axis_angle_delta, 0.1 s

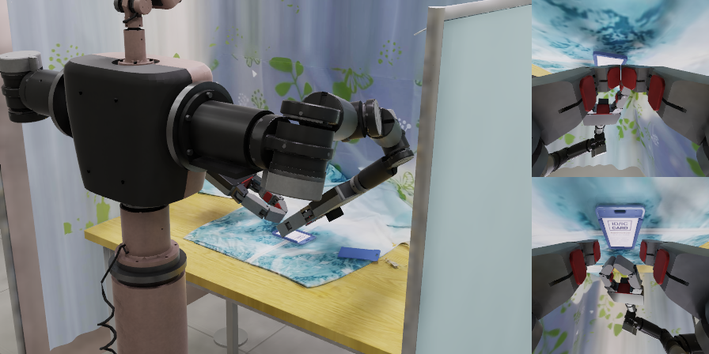R 508 -16 40, 8 77 -63, -99 10 0, 81. L 529 34 41, 16 -85 -50, 98 18 0, 3. Camera -843 -989 752, 74 59 -33, 62 -78 0

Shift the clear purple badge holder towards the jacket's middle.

right position: -0.1 0.2 -0.1; rotation: -0.78 0.00 -0.62 0.1; gripper: 8.0
left position: -0.2 0.0 -0.2; rotation: 0.07 0.96 -0.27 0.3; gripper: 0.3
